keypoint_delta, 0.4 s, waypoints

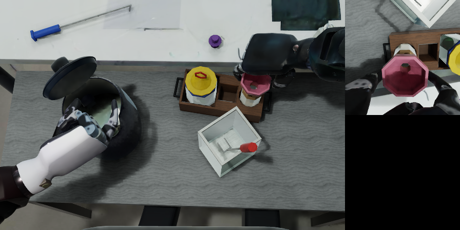R 107 803 330, -1 100 -1, -97 -1 26, 56, tips -1 90 170, -4 165 181, -10 98 117, -31 99 119, -48 100 120. L -195 684 249, 4 13 99, 100 -1 -4, 57, tips -8 103 160, -6 180 167, 8 110 110, 33 113 109, 41 115 111. Camera 849, -8 95 31, 100 8 0

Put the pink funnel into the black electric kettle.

R499473498456500512542501488t500500500i500500500 L501425521426554490539555481t501515496i500468496m500500500
